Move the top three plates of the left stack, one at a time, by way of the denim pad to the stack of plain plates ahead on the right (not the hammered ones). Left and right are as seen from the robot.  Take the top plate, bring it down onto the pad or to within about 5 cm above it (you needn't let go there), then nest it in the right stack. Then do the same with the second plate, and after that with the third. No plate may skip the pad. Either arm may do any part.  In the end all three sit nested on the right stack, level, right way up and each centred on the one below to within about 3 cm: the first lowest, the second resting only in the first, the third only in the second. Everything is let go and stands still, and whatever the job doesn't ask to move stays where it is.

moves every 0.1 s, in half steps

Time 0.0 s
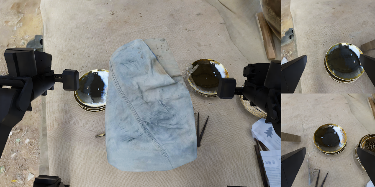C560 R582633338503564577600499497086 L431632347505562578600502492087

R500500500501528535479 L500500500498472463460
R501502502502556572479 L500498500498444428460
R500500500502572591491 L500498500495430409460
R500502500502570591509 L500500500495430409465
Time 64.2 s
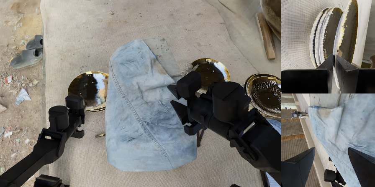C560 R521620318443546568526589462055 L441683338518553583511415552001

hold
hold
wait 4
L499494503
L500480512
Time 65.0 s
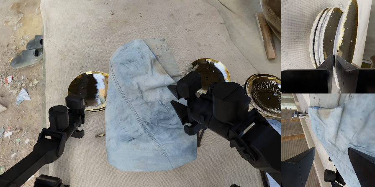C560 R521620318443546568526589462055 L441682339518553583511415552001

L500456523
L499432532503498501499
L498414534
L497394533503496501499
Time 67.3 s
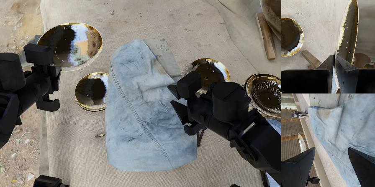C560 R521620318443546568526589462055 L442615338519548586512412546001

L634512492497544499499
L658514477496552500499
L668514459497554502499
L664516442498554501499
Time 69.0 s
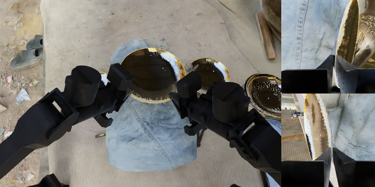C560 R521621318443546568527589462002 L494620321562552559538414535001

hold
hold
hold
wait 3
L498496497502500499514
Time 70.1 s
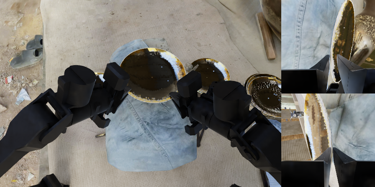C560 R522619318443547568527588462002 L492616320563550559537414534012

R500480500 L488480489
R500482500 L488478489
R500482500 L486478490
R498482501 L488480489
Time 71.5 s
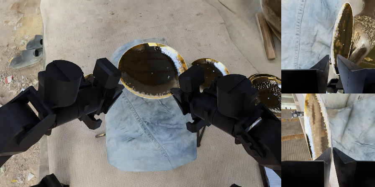C560 R521614318443547568527588462002 L488609316563551559537414534012

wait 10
R509496511500506500499
R532492539499516498499
R565484577501530497499
R599480606501542497499
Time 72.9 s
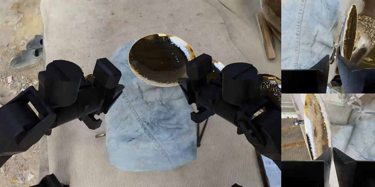C560 R530612329454547575522588458002 L488609316563551559537414534012

R631476619502552499499
R653478617501554497499
R662480601501554497499
R658484578499548498499
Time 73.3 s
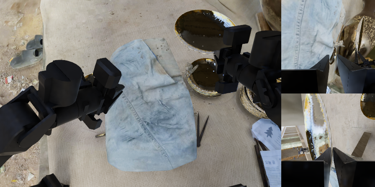C560 R560608351485547587508588453002 L488609316563551559537414534012

R631490555499538498499
R585494530502524499499
R533498512500510500499
R507500503
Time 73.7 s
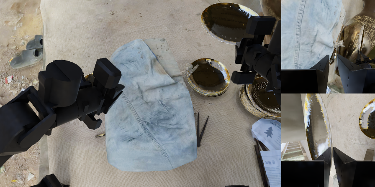C560 R575607356498547588501588453002 L488609316563551559537414534013

hold
hold
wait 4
R502502503
R500516512
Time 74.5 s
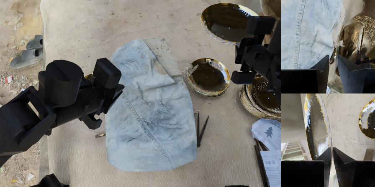C560 R575608357498548588501588452002 L488609316563551559537414534013

R501530525
R504550537
R507564545501502497499
R505580549
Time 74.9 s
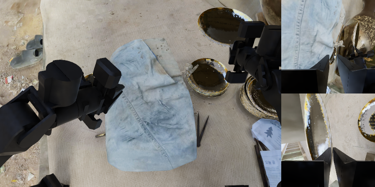C560 R576619364499548588501588452002 L488609316563551559537414534013

R507590550
R509602544500502500499
R510612539499504498499
R509616530
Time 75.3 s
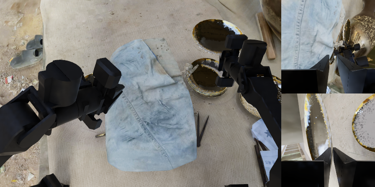C560 R577640372501548588501588452002 L488609316563551559537414534013

R513620520501502497499
R513622509502502499499
R511614495502502499499
R511610484499504498499
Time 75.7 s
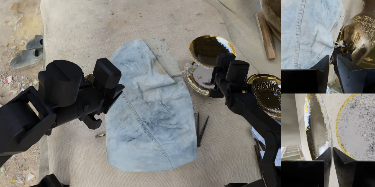C560 R580664373503548588501588452002 L488609316563551559537414534013

R511602476
R509590473
R509578469501502497499
R506560468
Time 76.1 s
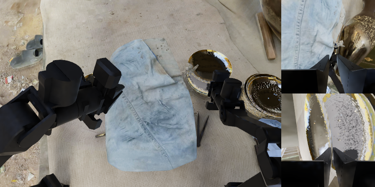C560 R582681367505548588502588452002 L488609316563551559537414534013

R504548472
R503536479
R501520487
R500506496
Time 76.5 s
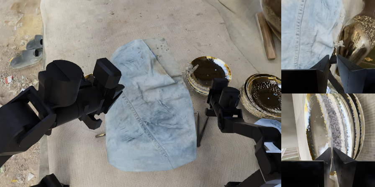C560 R583687363505547588502588452002 L488609316563551559537414534013

hold
hold
hold
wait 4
R500490504484502501523
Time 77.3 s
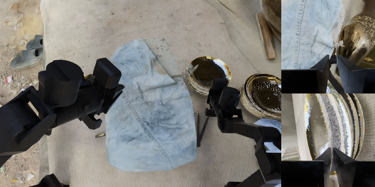C560 R583687363505548587502587451004 L488609316563551559537414534013

R501484509468502501523
R500488504459502502518
R501504497459502502500
R500508496459502502500
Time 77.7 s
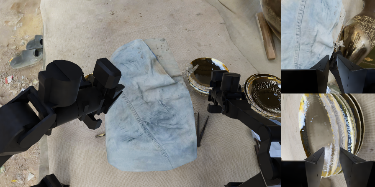C560 R583685364505570572501572430022 L488609316563551559537414534013

R501510494458502500500
R500508496456502501500
R501508494459502502500
R501510494459504502500
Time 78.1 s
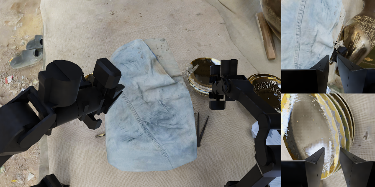C560 R583686363505587549500549413022 L488609316563551559537414534013

R500510496459502502500
R499502487472502501500
R500494477490500499500
R499490475
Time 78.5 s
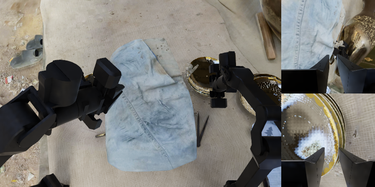C560 R583685361505593536499536407023 L488609316563551559537414534013

R501490478
R500484486
R499478491
R501472494
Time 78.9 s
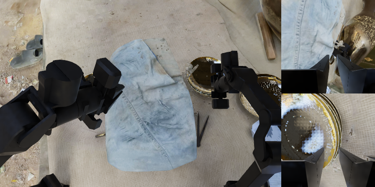C560 R582681359505593536499536407023 L488609316563551559537414534013

R499472494
R499472494
R500472493
R500472496
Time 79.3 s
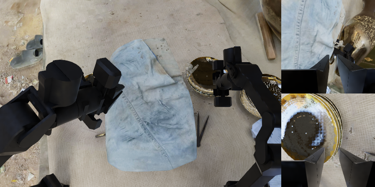C560 R582675358505593536499536407023 L488609316563551559537414534013

R500482496
R501496497
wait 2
R501502497
R501502497
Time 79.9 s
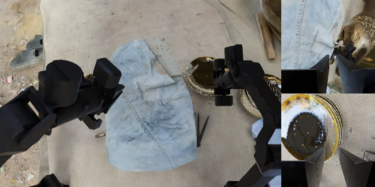C560 R582673358505593536499536407023 L488609316563551559537414534013

hold
hold
hold
hold
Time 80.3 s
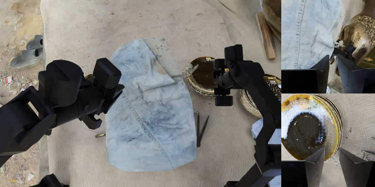C560 R582673358506593536499536407023 L488609316563551559537414534013

hold
hold
hold
hold
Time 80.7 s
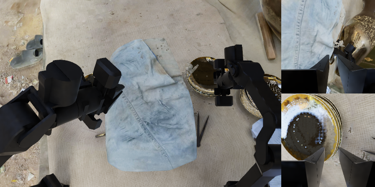C560 R582673358506593535499535407023 L488609316563551559537414534013

hold
hold
hold
hold
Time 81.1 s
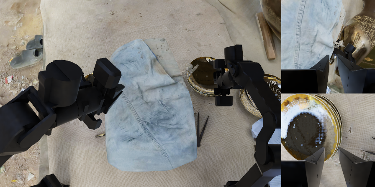C560 R582673358506593535499535406023 L488609316563551559537414534013

done
